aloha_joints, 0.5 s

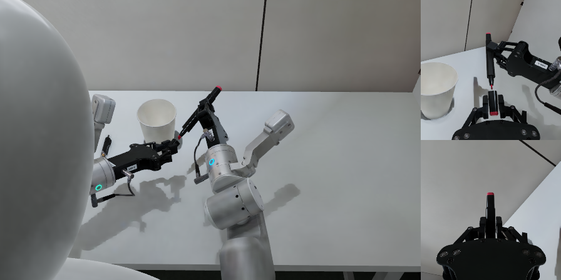R joints 5 3 -9 -103 69 12 -17, 583 -135 164, 97 22 -6, 5 -47 -88, 15. L joints -13 12 29 -101 -35 34 -8, 502 -61 127, 65 -73 -22, -66 -68 33, 16. Camera -111 -173 826, 67 3 -74, 5 -100 0
[-0.227, 0.206, 0.497, -1.771, -0.614, 0.585, -0.142, 0.23, 0.084, 0.058, -0.149, -1.805, 1.209, 0.213, -0.305, 0.21]

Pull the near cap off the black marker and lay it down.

[-0.176, 0.242, 0.487, -1.813, -0.616, 0.570, -0.150, 0.00, 0.150, 0.138, -0.178, -1.763, 1.292, 0.179, -0.328, 0.00]
